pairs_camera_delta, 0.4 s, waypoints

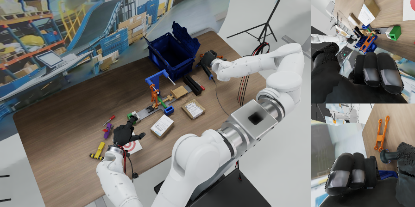R 367 -285 1427, 40 -2 92, 60 76 -25, 59, tips -33 -106 194, -26 -184 195, -19 -128 102, 4 -122 105, 16 -120 95. L -86 123 1068, 84 -19 51, -43 -81 41, 67, tips -39 94 196, -38 180 201, -21 118 118, -1 114 120, 10 115 110. Camera 1187, 0 -53 -85

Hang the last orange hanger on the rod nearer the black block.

R: position x=+47 y=-44 z=+28 rotation rx=-9.6 ry=-5.2 rz=+22.3 grip=+6 thumb thumb_x=-2 thumb_y=+1 thumb_z=+0 index index_x=-2 index_y=-2 index_z=+0 | L: position x=+0 y=+0 z=+0 rotation rx=+0.0 ry=+0.0 rz=-0.1 grip=+2 thumb thumb_x=+0 thumb_y=+0 thumb_z=+0 index index_x=+0 index_y=+0 index_z=+0
